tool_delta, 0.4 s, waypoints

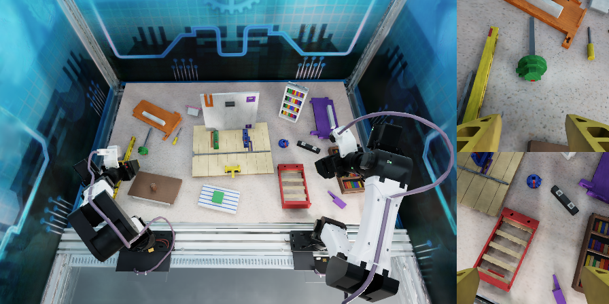R 300 689 350, -24 81 53, 91 0 41, 74. L -400 861 431, 21 58 79, 97 -25 -7, 47. Camera 942, -2 88 48, 100 2 0

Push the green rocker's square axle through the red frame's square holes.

R500500500500500500501 L502494532503499497501
